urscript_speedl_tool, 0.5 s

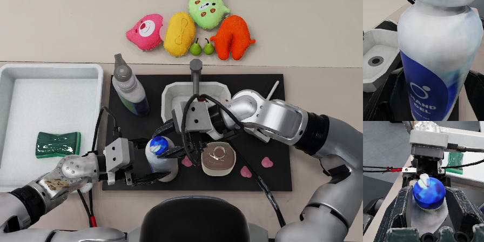R -65 668 190, -86 43 -26, -29 -1 96, 33. L -69 748 187, 94 26 21, 23 -3 -97, 55. Camera 849, -4 94 33, 100 4 0

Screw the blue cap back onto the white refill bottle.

speedl(in_tool([0.004, -0.002, -0.001, -0.46, 0.00, 0.22]), a=5) # right
rq_move(204) # right
speedl(in_tool([0.000, 0.002, 0.002, 0.60, -0.01, -0.14]), a=5) # left
rq_move(136) # left
